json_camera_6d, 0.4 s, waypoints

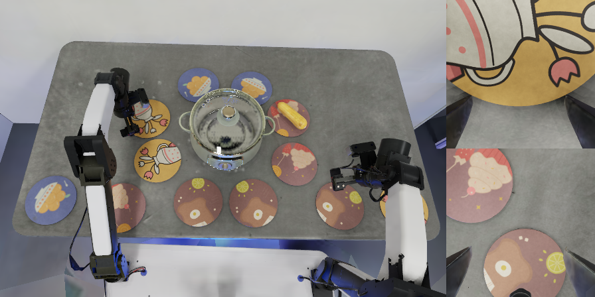R 363 79 845, -10 7 99, 98 -15 11, 87. L -340 -89 1037, -10 41 91, 39 85 -34, 88. Camera 944, 3 -39 -92
{"right": {"position": [0.363, 0.079, 0.845], "rotation": [-0.156, -0.987, 0.049, 0.983, -0.150, 0.109], "gripper": 0.087}, "left": {"position": [-0.340, -0.089, 1.037], "rotation": [0.913, -0.323, 0.248, 0.395, 0.852, -0.344], "gripper": 0.088}}

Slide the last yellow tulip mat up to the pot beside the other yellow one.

{"right": {"position": [0.363, 0.079, 0.845], "rotation": [-0.157, -0.986, 0.050, 0.982, -0.151, 0.110], "gripper": 0.088}, "left": {"position": [-0.294, -0.097, 1.043], "rotation": [0.925, -0.337, 0.178, 0.379, 0.855, -0.354], "gripper": 0.088}}
